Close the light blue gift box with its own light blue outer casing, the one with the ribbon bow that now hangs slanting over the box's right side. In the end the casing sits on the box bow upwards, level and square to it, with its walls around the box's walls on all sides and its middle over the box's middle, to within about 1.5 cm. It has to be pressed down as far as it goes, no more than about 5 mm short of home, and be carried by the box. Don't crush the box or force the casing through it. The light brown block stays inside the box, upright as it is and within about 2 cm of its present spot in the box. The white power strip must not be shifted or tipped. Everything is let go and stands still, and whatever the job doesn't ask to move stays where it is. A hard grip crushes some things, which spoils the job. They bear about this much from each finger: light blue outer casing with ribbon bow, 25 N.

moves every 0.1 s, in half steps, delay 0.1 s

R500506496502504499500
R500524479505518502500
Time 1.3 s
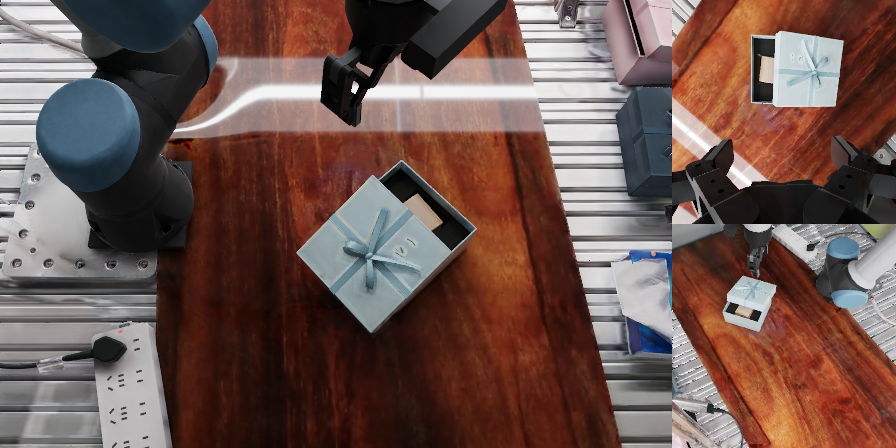C567 R518624337501600499432500427085

R500548459510538501500
R497574436515558503500
R489594422522572502500
R482608412526584502500
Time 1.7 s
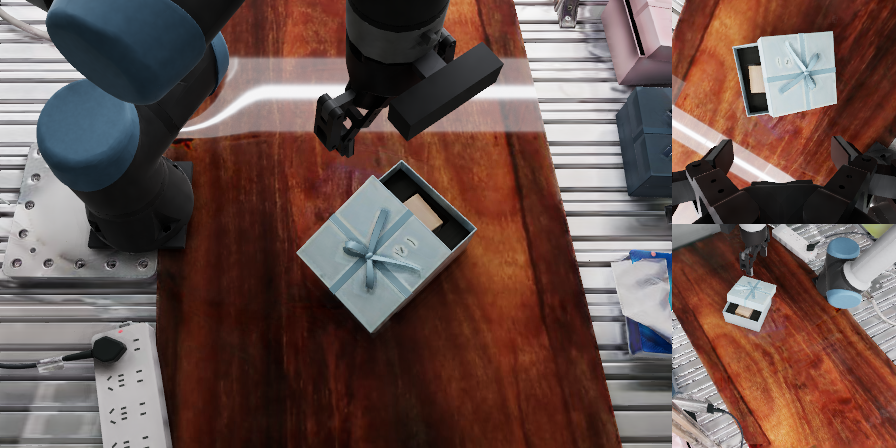C567 R518633329501600505416504446085

R473616408529594503500
R465618410530600502500
R456614415532602501500
R453608426531600499500
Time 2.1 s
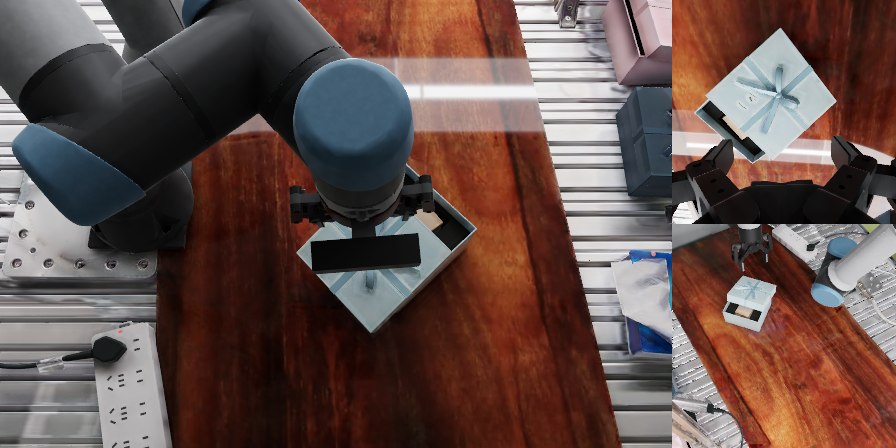C567 R513653312508598521400508502085

R454596436530594500500
R457584450527584499500
R464568463523572497500
R471552475519556497500
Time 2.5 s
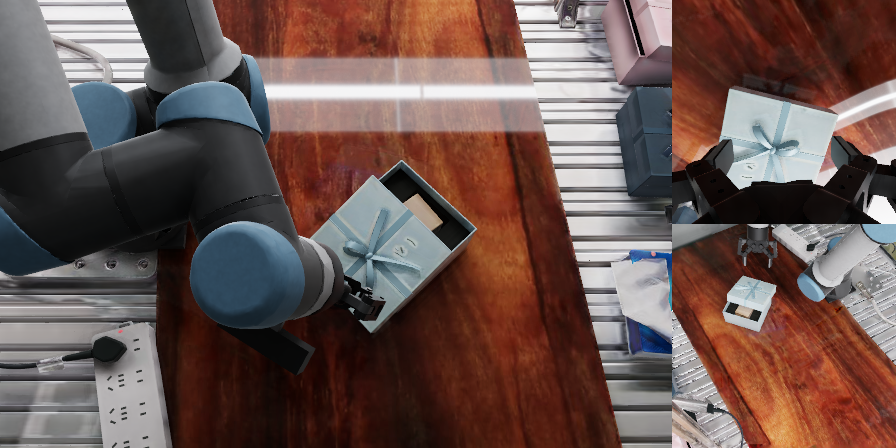C567 R505669301523593528418503557085

R483532486512534498500
R491516496506514499500
R498506501
R497504504
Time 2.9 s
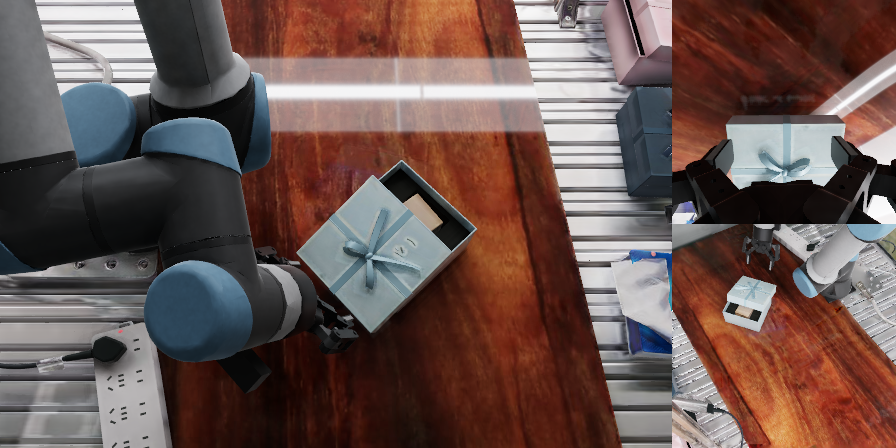C567 R502674298531591529431500572085

R500504504
R500502504
R500502504
hold
hold
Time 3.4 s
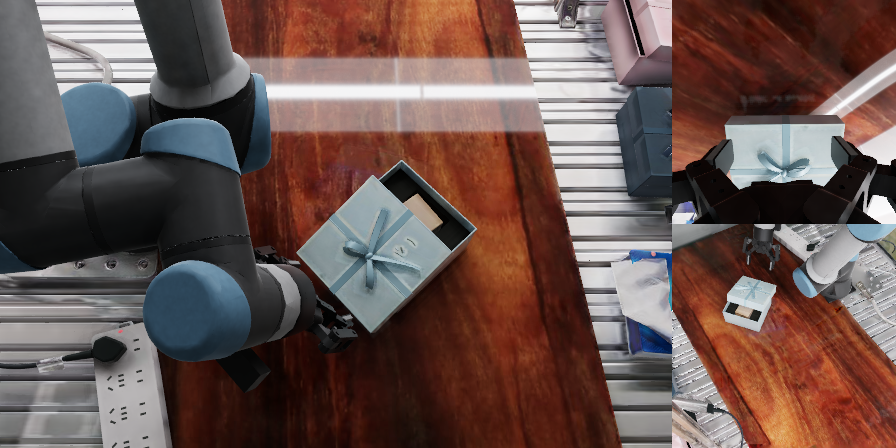C567 R502674298531591529431500572085

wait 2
R501512502
R502524504499502503500
R501534506
R502534508
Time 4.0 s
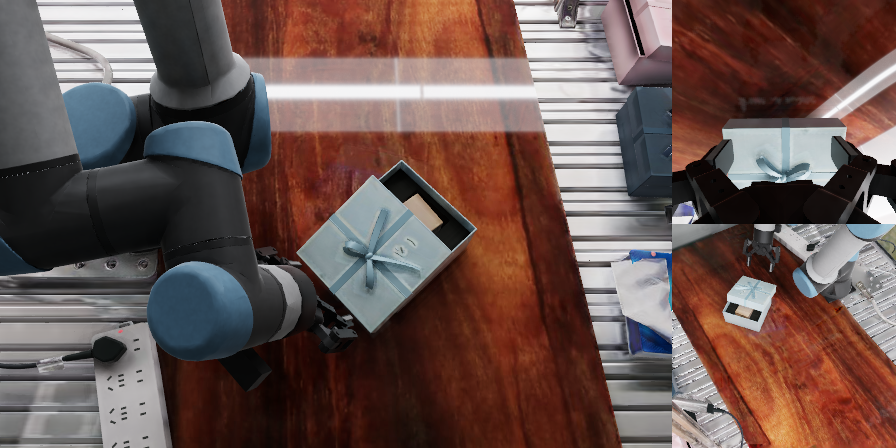C567 R502677298530591529431500573085

R502534508499500503500
R501526506
R500526504
R502528504
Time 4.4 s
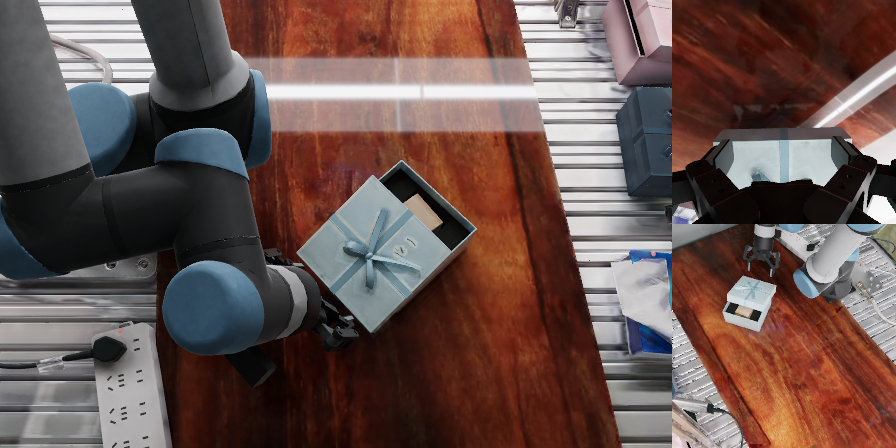C567 R503682299529591528432500573085

R502534504498500501500
R502534504
R501534502497500504500
R501524502
